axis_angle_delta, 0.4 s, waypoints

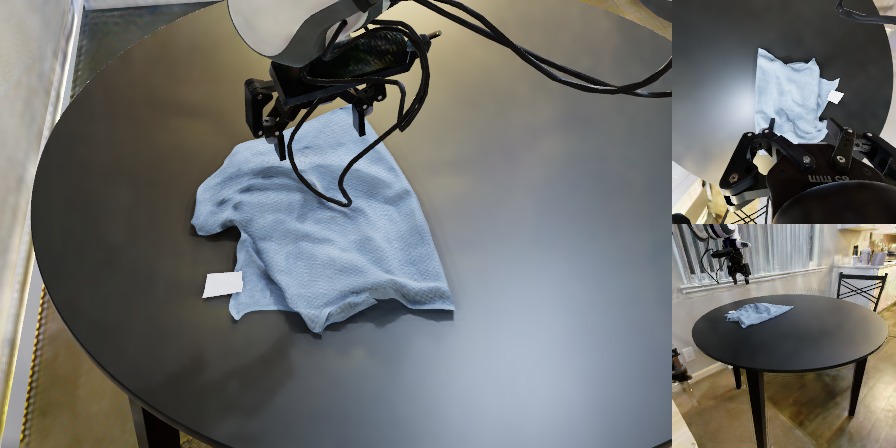R 632 254 188, 7 -8 -99, -20 98 -9, 88. Camera -151 362 806, 72 -11 -68, -16 -99 0

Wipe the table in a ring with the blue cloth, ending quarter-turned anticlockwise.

position: 7.9 2.6 -6.4; rotation: -0.89 0.37 0.26 5.7
